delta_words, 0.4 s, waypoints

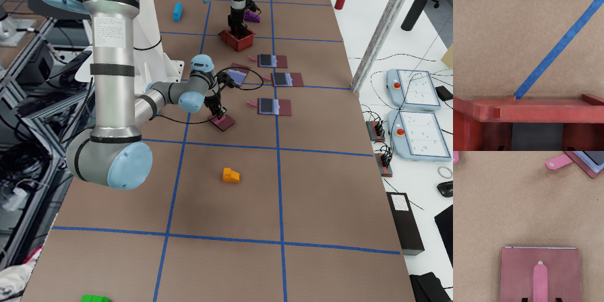R -30 942 872, 15 98 14, 69 0 -72, 31. L 69 967 1492, 0 100 0, 58 0 -81, 65. Camera 1001, 1 81 59, 100 -1 0

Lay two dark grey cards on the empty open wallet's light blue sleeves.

R right 0 open 1 L down 12 near 1 tipaway 0 close 1
